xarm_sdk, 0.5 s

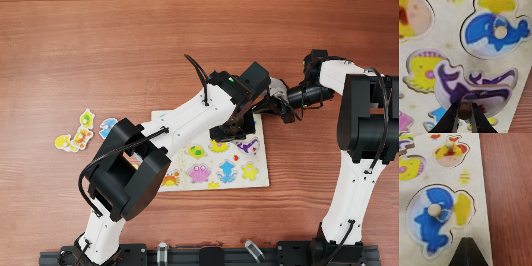R 372 -133 21, -6 83 -56, 100 2 -8, 0. L 286 -61 69, -2 -13 -99, 10 -99 13, 10. Camera 12 19 880, 33 0 -94, -2 -100 -1
right.set_servo_cartesian([372.3, -133.3, 21.2, -172.0, -55.8, 84.5])
right.set_gripper_position(0)
left.set_servo_cartesian([286.3, -60.7, 68.8, 172.4, 1.9, 5.3])
left.set_gripper_position(92)

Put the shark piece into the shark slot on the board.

right.set_servo_cartesian([359.9, -141.3, -2.8, -168.1, -50.5, 82.3])
left.set_servo_cartesian([276.0, -107.2, 65.0, 173.9, 3.1, 27.5])
left.set_gripper_position(0)
